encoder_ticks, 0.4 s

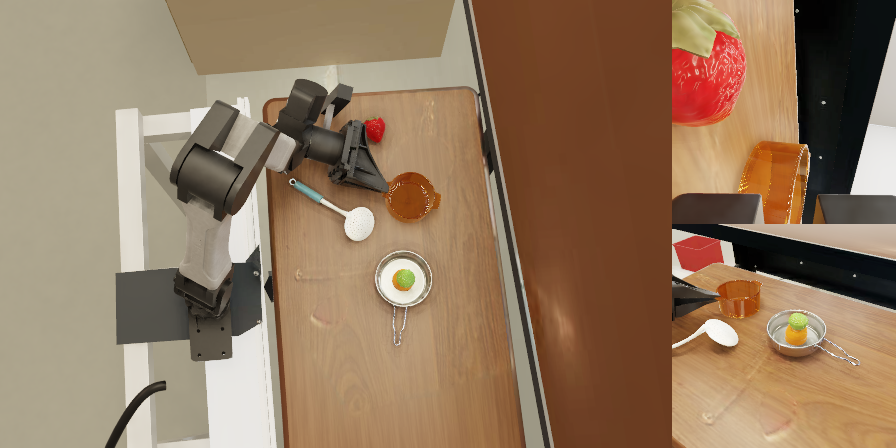R joints 57 113 40 24 65 -45, 305 165 47, 91 -26 -32, 31 -7 95, 3. Camera 200 -189 1298, 2 23 -97, 100 -8 0
2698,3335,2500,2322,2788,1541,3

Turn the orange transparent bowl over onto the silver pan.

2698,3267,2528,2268,2789,1535,0
